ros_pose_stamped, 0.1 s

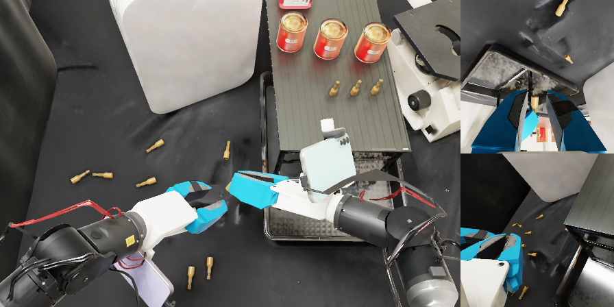R 299 -45 188, 46 74 -49, 42 -67 -62, 5. L 266 3 176, 47 -48 -74, 73 68 3, 25. Camera 47 -20 886, 40 -1 -92, 1 -100 2
right_pose: {position: {x: 0.2988, y: -0.0451, z: 0.1880}, orientation: {x: -0.857, y: -0.099, z: -0.316, w: 0.396}}
right_gripper: {position: 0.0055}
left_pose: {position: {x: 0.2664, y: 0.0028, z: 0.1758}, orientation: {x: 0.377, y: 0.852, z: -0.134, w: 0.337}}
left_gripper: {position: 0.0252}

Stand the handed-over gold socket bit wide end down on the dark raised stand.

right_pose: {position: {x: 0.3223, y: -0.0669, z: 0.2062}, orientation: {x: -0.866, y: -0.088, z: -0.354, w: 0.342}}
right_gripper: {position: 0.0000}
left_pose: {position: {x: 0.2536, y: 0.0390, z: 0.1696}, orientation: {x: 0.336, y: 0.892, z: -0.118, w: 0.278}}
left_gripper: {position: 0.0257}
